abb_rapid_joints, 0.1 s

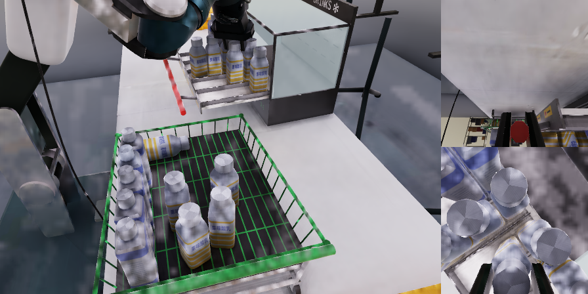R joints -65 -46 33 -103 -61 85 -91, 419 -86 236, 21 31 -93, 84 -55 0, 43. L joints -1 56 -5 -124 77 67 -26, 204 201 130, 3 -57 -82, 100 6 0, 15. Camera 195 -957 575, 15 76 -63, 98 -21 -3
T_ROB_R: MoveAbsJ [-65.5,-45.6,32.9,-102.8,-61.5,85.1,-91.2], vmax, fine, tool0;
T_ROB_R: g_MoveTo 43.4;
T_ROB_L: MoveAbsJ [-0.6,55.9,-5.0,-124.1,76.8,66.9,-26.0], vmax, fine, tool0;
T_ROB_L: g_MoveTo 15.0;

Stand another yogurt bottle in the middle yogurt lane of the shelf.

T_ROB_R: MoveAbsJ [-65.8,-46.6,32.1,-104.3,-62.7,86.5,-90.4], vmax, fine, tool0;
T_ROB_R: g_MoveTo 48.2;
T_ROB_L: g_MoveTo 0.0;
